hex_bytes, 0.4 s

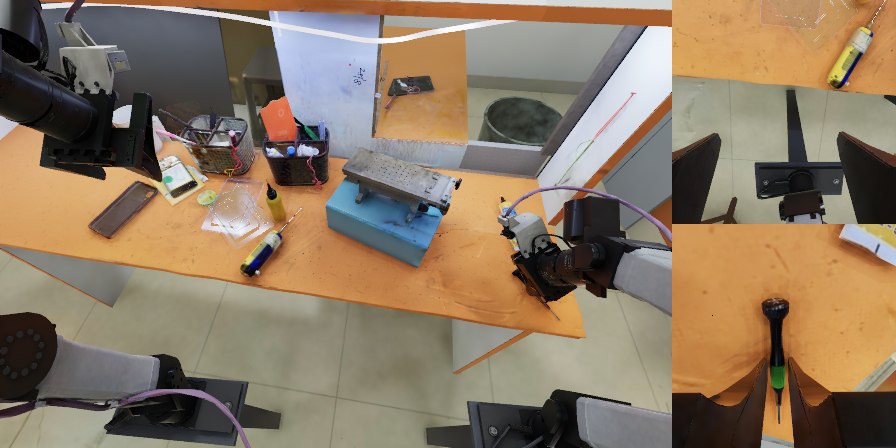R 377 606 246, -1 93 38, 88 -17 45, 15. L -323 322 323, 4 88 47, 100 0 -8, 87. Camera 624, -3 83 56, 100 4 0

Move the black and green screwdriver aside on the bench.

8098127F87EA80A7E9A65800800800800800800000
